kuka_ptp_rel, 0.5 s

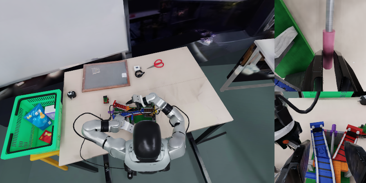R joints -66 -22 42 13 39 30 55, 281 109 171, -15 91 -39, 99 16 0, 49. L joints -71 78 -87 -54 -3 59 -58, 190 155 51, 9 0 -100, -92 38 -8, 13. Camera -153 31 1095, 51 2 -86, -1 -100 -2

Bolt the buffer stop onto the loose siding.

R: GRIP(49.8)
L: PTP_REL {A1 11.96, A2 39.63, A3 -5.68, A4 20.65, A5 1.87, A6 -63.33, A7 34.42}
L: GRIP(0.0)
